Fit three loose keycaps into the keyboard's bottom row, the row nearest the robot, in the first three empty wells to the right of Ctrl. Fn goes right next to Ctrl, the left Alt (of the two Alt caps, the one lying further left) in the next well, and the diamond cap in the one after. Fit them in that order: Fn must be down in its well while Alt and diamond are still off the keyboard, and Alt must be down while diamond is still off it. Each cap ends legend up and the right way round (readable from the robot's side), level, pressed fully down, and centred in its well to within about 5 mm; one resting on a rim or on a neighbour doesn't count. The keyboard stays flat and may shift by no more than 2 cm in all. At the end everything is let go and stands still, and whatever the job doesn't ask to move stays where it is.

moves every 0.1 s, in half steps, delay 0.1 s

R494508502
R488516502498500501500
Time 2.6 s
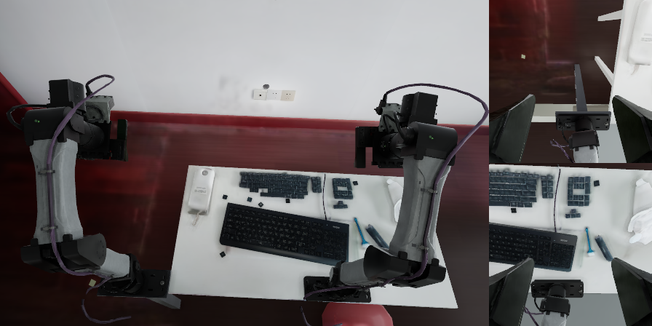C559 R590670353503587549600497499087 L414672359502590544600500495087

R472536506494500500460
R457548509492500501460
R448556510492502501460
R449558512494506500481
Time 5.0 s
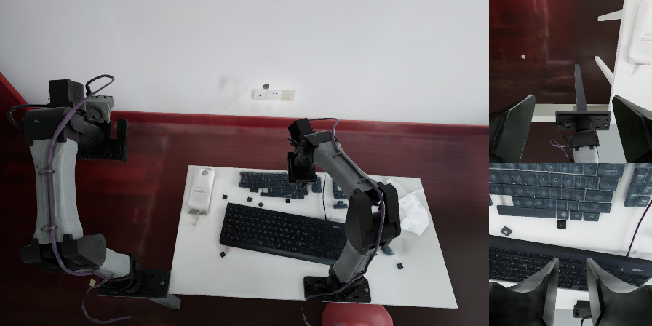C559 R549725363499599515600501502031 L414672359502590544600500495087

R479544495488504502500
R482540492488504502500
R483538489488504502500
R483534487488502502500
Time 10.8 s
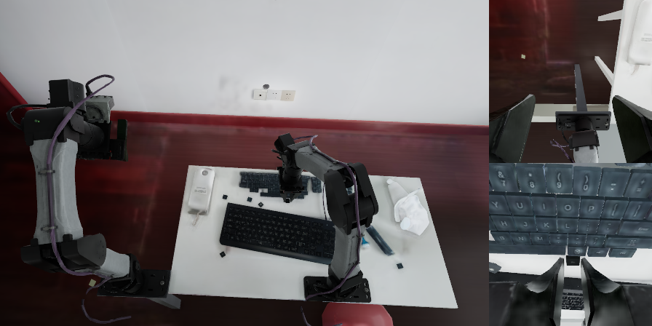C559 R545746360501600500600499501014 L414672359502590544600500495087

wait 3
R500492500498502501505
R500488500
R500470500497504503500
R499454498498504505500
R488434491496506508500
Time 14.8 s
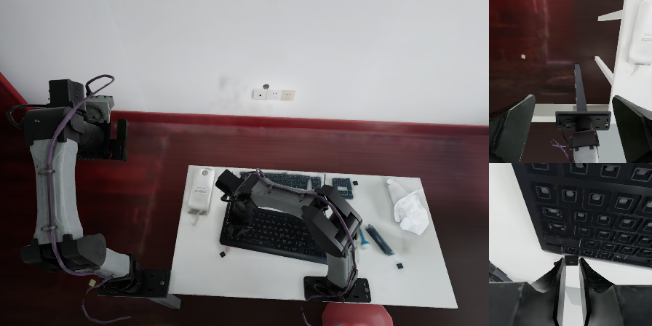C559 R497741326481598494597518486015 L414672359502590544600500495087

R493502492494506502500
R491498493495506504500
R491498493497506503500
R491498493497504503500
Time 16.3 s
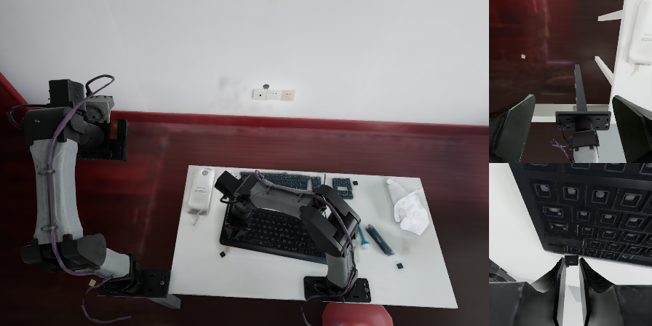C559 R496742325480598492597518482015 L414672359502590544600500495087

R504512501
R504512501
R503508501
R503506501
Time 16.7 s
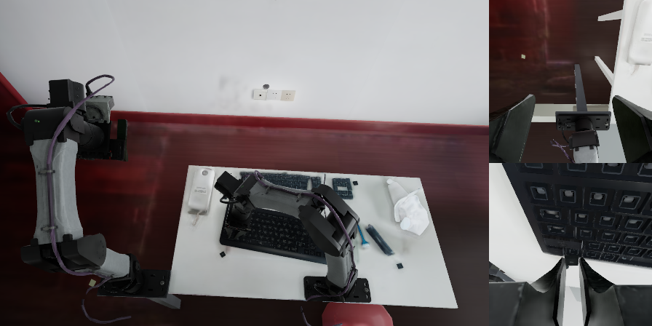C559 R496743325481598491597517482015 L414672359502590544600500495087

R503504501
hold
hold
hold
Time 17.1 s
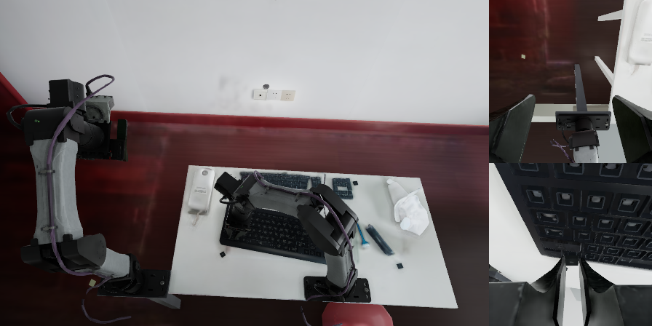C559 R497743325482598491597516482015 L414672359502590544600500495087

R504500501
R506500498
R508500504
R509498507
R509498507
R509498507
R506500506
R506498504
R506498504
R505498502
R505498502
R505498502
R503498503
R503498503
R503498503
R503498503
hold
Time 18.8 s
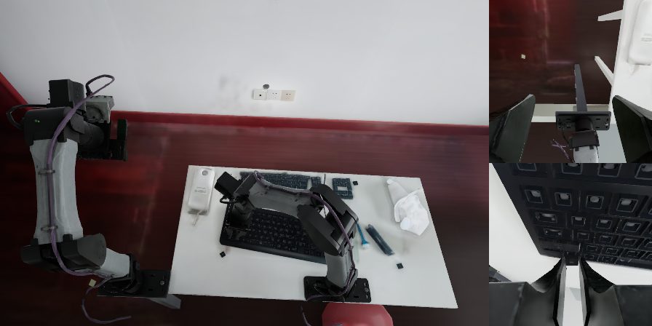C559 R497743325482598490597516482015 L414672359502590544600500495087

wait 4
R502500499
R501502497
R503502503
R505500509
R505500509
R505502507
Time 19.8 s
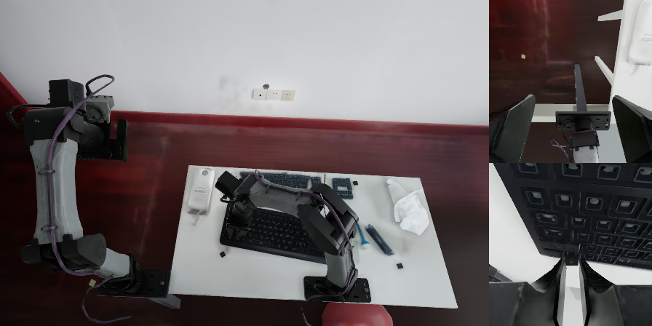C559 R497743326481598490597517482015 L414672359502590544600500495087

R503502501
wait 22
R499494503501502502500
R496486501502502506500
R496486501
R496486499
R496486501
R496486501
R496486499
R496486499
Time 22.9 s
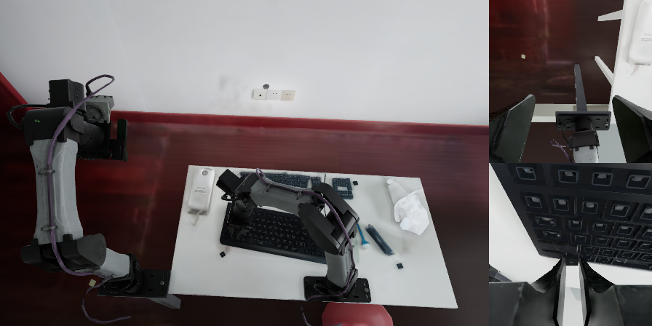C559 R498743327482598492597516482015 L414672359502590544600500495087

R492488496
R492490496
R492494494
R494496496
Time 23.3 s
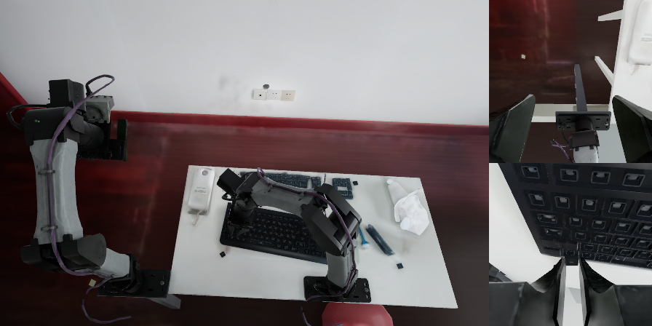C559 R498742327482598493597517482015 L414672359502590544600500495087

R494498496
R494498496
R494496496
R495496498
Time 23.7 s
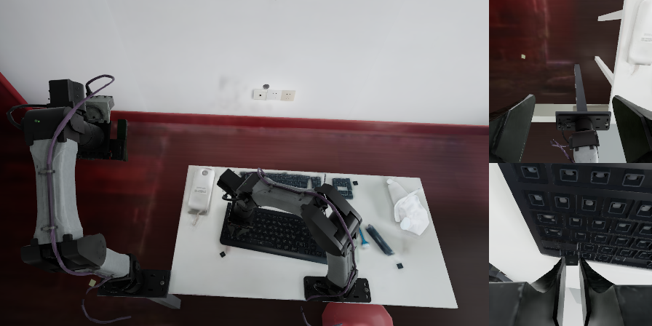C559 R498742327481598493597517482015 L414672359502590544600500495087

R497498497
hold
hold
hold
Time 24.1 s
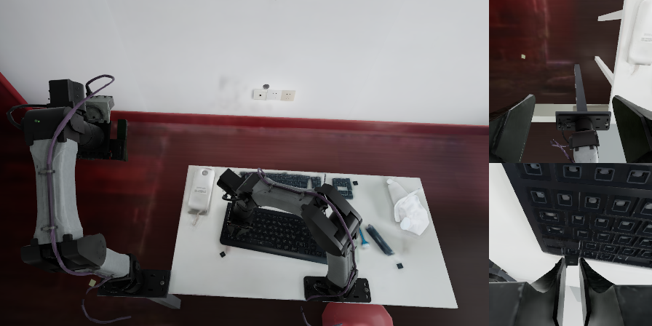C559 R498741326480598492597518481015 L414672359502590544600500495087

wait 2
R497500497
R491500493
R494504494499500498500
R496506495
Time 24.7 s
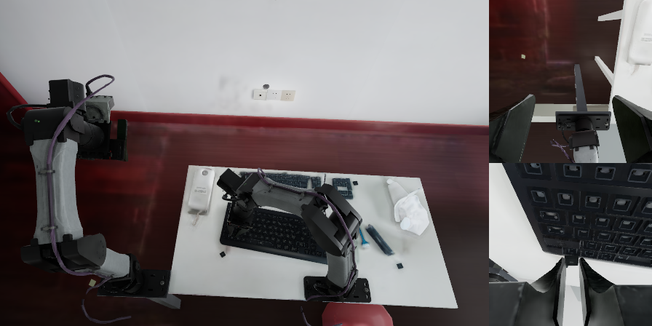C559 R497741326480598492596518481015 L414672359502590544600500495087

R498510494499498496500
R498514494
R498514494
R499514496
R499514496
R501514496498498494500
R501514496498498494500
R501514496498498494500
R501514496
R501514497
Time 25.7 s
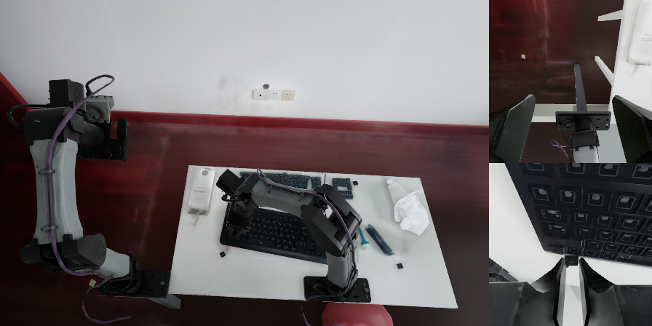C559 R497742326480598492597518481015 L414672359502590544600500495087

R502512499
R501506502
hold
R499498504
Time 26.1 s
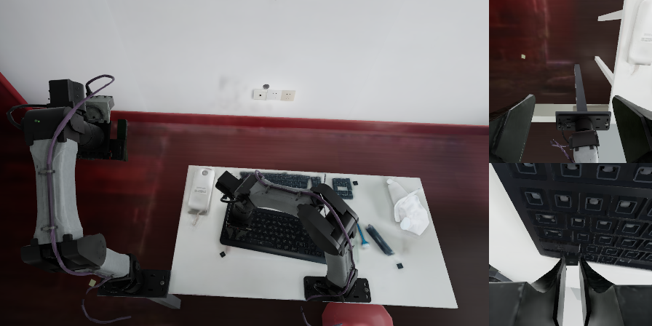C559 R497743325481598490597517481014 L414672359502590544600500495087

hold
hold
R504500499
R504500499
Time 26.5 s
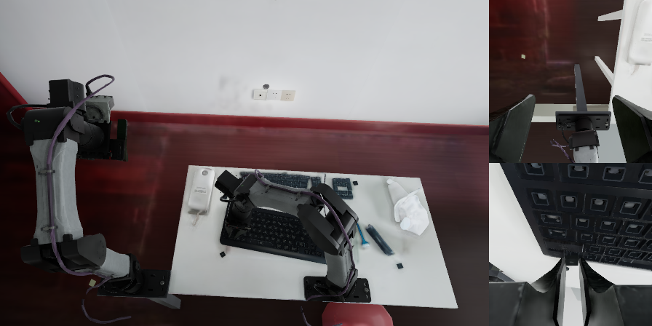C559 R497743326481598491597517481014 L414672359502590544600500495087

R504500499
R503500497
hold
hold
hold
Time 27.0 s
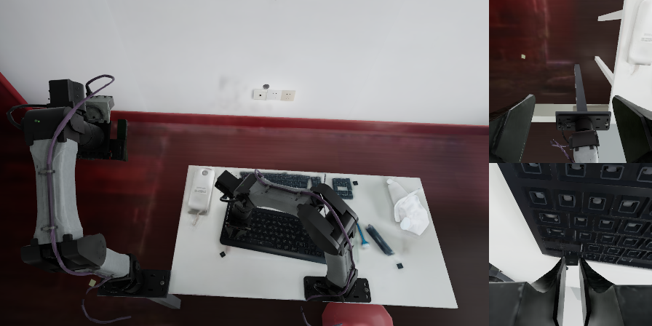C559 R497743325482598490597516481014 L414672359502590544600500495087

hold
R502504499
R502506499
R505506502
R510506505
R510506505
R508506506
R508506504
R508506504
R508506504
R507506502
R507506502
R507506502
R507506502
R505504502
R503504503
R503502503
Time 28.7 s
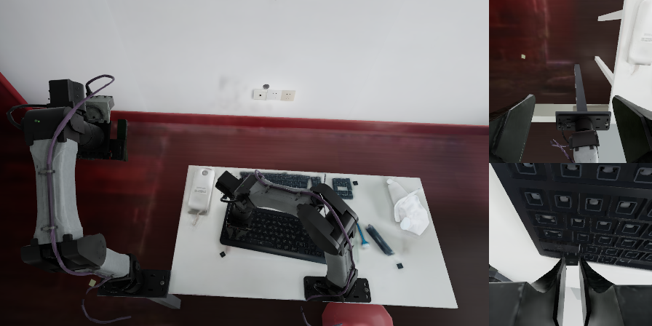C559 R497744325481598490597516481014 L414672359502590544600500495087

R503502501
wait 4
R504500501
R506500498
R508498504
R508500506
R508498506
R508498506
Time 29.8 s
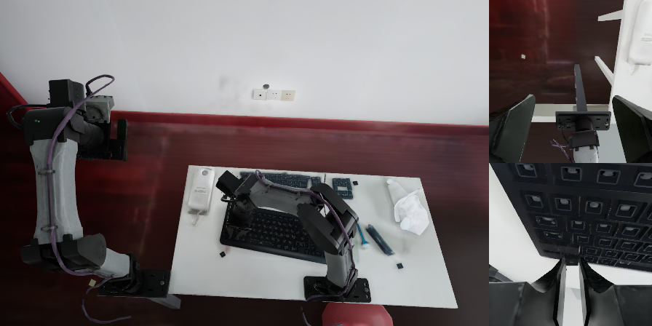C559 R497744326481598490597517482014 L414672359502590544600500495087

R508498504
R508500504
R508500504
R508500504
R507500502
R507500502
R507500502
R507500502
R504500501
R504500501
R504500501
R502500499
R500502500
R499502498
R499504498
R499504498501500497514
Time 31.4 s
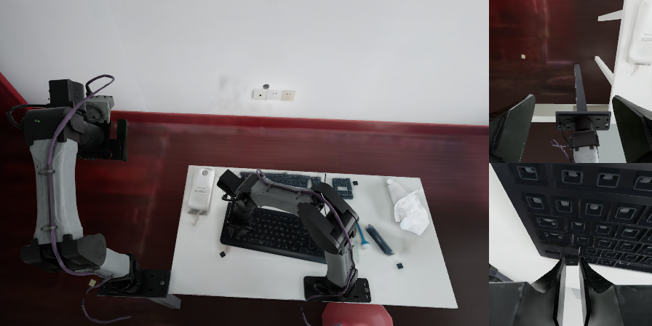C559 R498744326480598490597518482014 L414672359502590544600500495087

R499504498501500497505
R495498498
R485490495500500506500
R476482492501500510500
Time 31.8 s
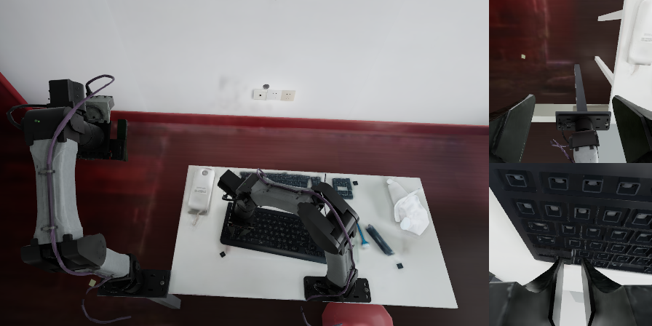C559 R499744327484598491597514482020 L414672359502590544600500495087

R470474487501500510500
R470474487502500512500
R471474489502500512500
R473474490502500512480
R473476490501500510480
R469474492500500513493
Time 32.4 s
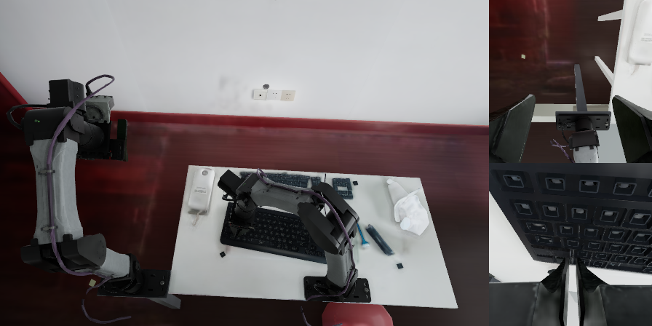C559 R500744327485599492597514482000 L414672359502590544600500495087

R468476488498500513500
R469476490498500513500
R471478491500500513500
R475480496500502513500
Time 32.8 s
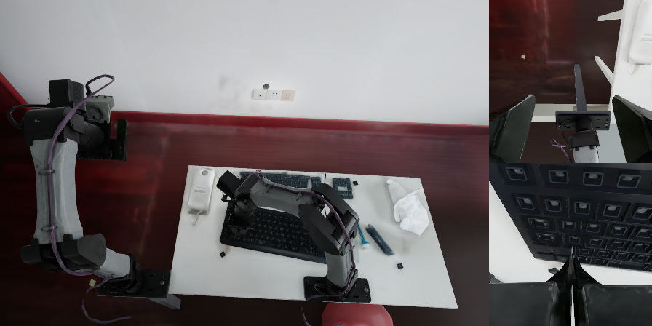C559 R499743326484598493597514482000 L414672359502590544600500495087

R479486501500502511500
R484494502498500507500
R487498505
R489500506
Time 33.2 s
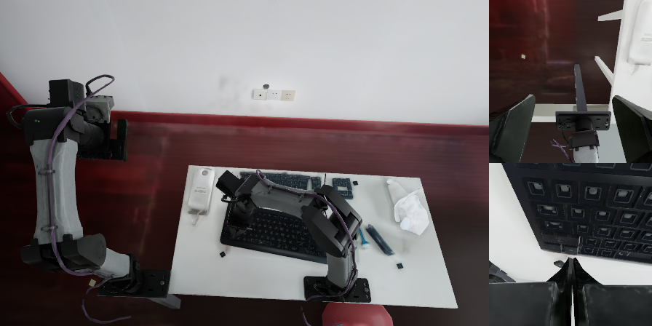C559 R497741325481598492597517481000 L414672359502590544600500495087

R491500505
R495504504
R499504503
R501506502
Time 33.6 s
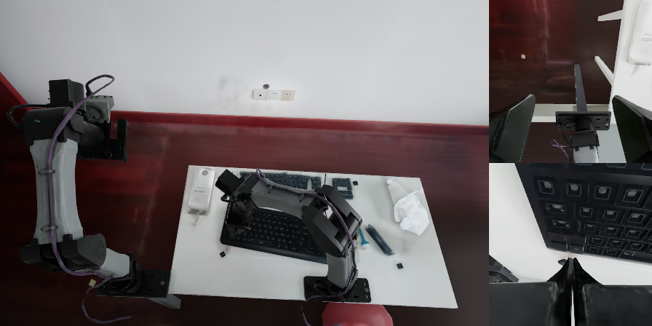C559 R496740326479598492596519481000 L414672359502590544600500495087

R503506501
R503506501
R502506499
R502506499
R504508499
R504508499
R504508499
R504504499
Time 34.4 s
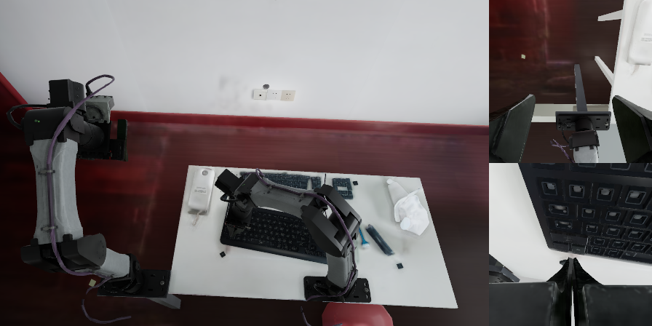C559 R496741326479598492596519481000 L414672359502590544600500495087

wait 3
R503506501503500503500
R503508503504500505500
R506514500501500504500
R511518496499500498500
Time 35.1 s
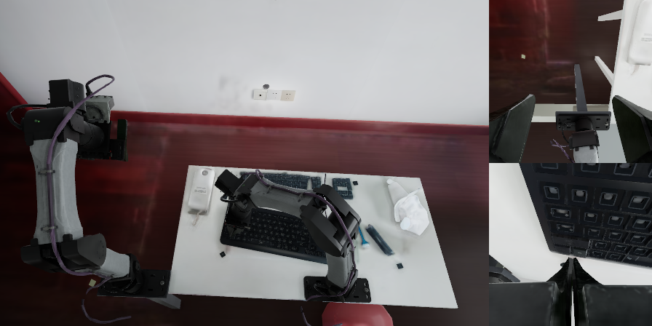C559 R496742326478597493596520482000 L414672359502590544600500495087

R509514495
R511514494
R513518495
R513518495
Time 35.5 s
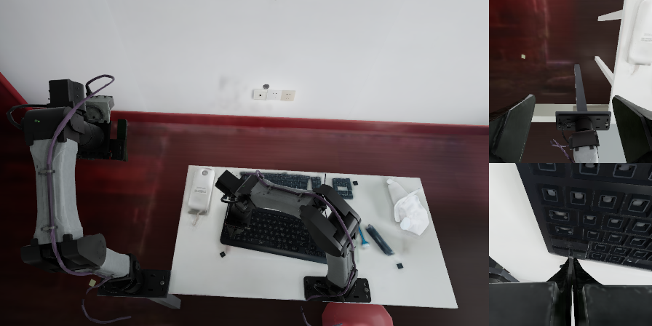C559 R495742326478597493596521482000 L414672359502590544600500495087

R513516493
R513514493
R513514493
R513514493
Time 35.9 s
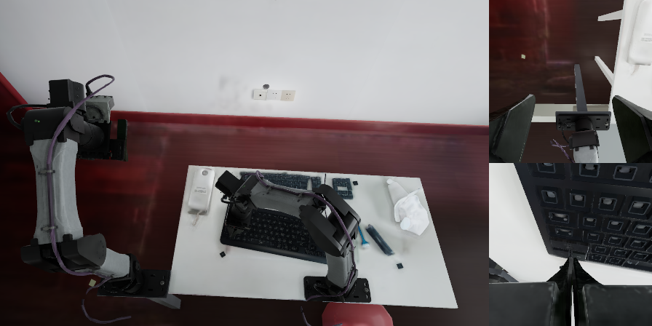C559 R496743326478597493596521482000 L414672359502590544600500495087

R511510494
R508506497
R504502499
hold
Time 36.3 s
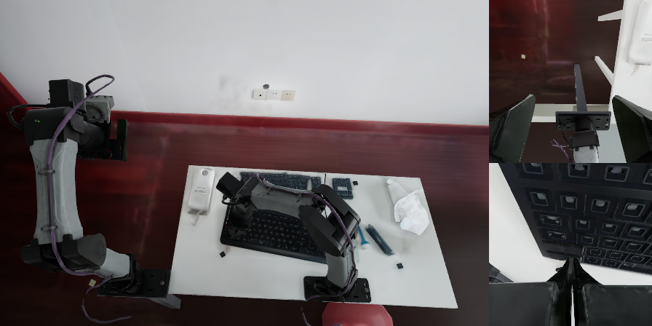C559 R496744325479597493596520482000 L414672359502590544600500495087

hold
R502494499 L509506495498502501500
R502488499501496497500 L516512490498506501500
R510468503505492496500 L537528478496512501460
R515448507511490494500 L554536468495516504460
R515448507509492495500 L543520476501512504460
R519430512513490495500 L541518477504512505482
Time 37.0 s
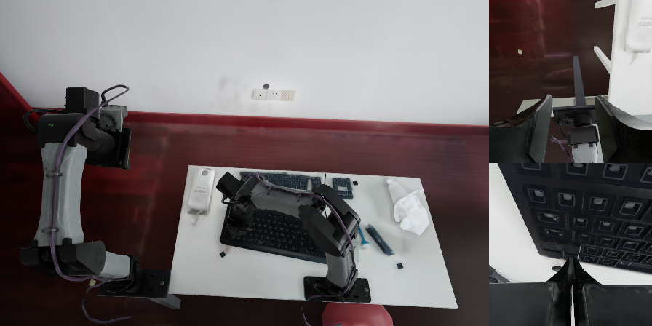C559 R498743325481598492597517485000 L422679354507593537599499485040

R526412518516488498500 L543526478504512505490
R530396523521486499500 L557538469500516506500
R525408523519490500500 L542526481501510504500
R541414526518492498500 L538524482502508506500
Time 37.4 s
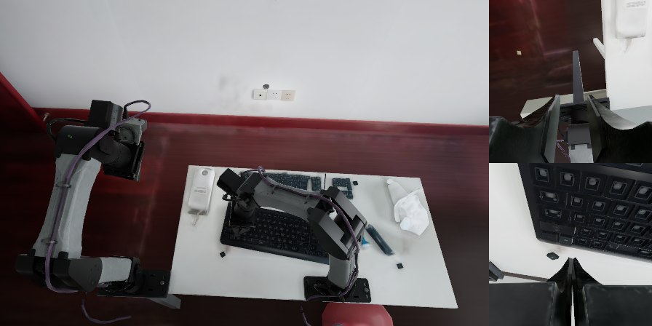C559 R500735326482598496598518494000 L431684348509594534597500474031

R557420524517490494500 L544530480502508506500
R569416526517490494500 L557540469500514506500
R555422523518490496500 L543528478501510504500
R561428523518490498500 L540528481503508503500
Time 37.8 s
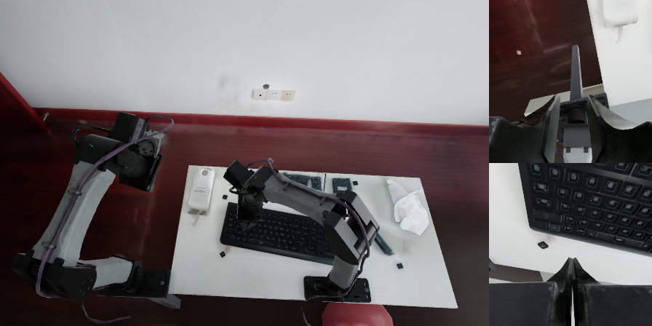C559 R508728329484599500599516499000 L439691343510595529593501464031

R571434521520488497500 L546532479503508503500
R585434525520486495500 L559542468499514504500
R576446515517490494500 L545530478501508502500
R582458509514488491500 L542530481501506502500
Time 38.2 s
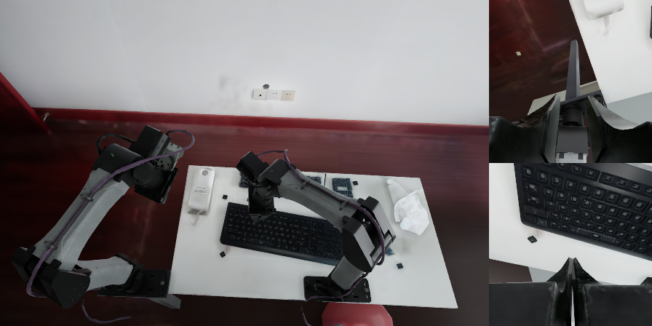C559 R516721333483598507598517505000 L448697338511596525589502455031

R589466506514486491500 L548534479501508502500
R603464508516486490500 L559542470499514504500
R584464508516488492500 L546534479501508502500
R581462507516486492500 L546536481499506503500
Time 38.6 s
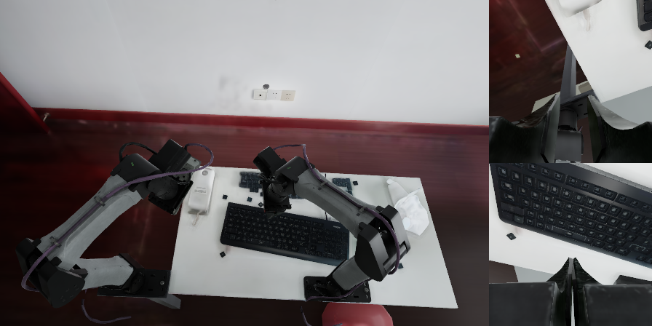C559 R528718335485598511598514512000 L456702332512597522584502446031

R586464508516484492500 L550544480498508505500
R601464509516486490500 L562552471496514506500
R583466506514488493500 L548544479496510506500
R580466505514486493500 L548542481498508505500
